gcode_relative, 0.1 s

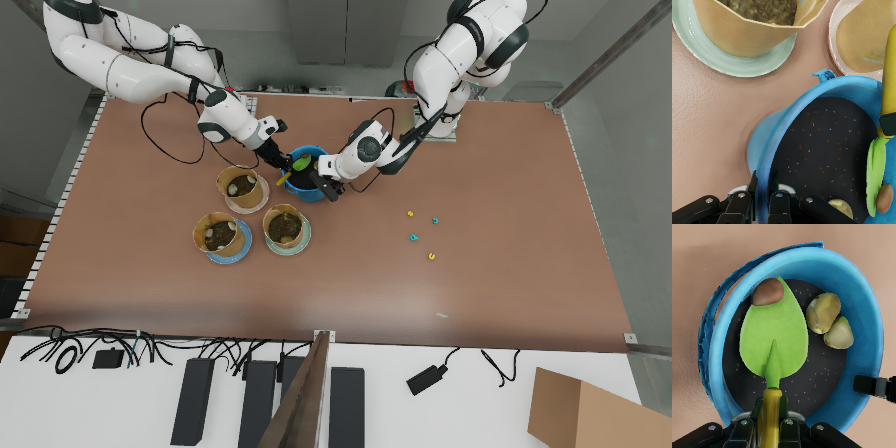R 374 -156 186, 12 47 -87, 27 83 49, 17. L 424 -21 166, -14 -39 -91, -64 -67 39, 12. Camera 875 27 1047, -31 0 -95, -3 100 1

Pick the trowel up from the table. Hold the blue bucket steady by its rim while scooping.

T1 G91 G1 X0.0 Y0.0 Z0.0 A0.0 B0.0 C0.0 S0.1
T2 G91 G1 X0.6 Y0.6 Z0.0 A0.0 B0.0 C0.0 S0.1
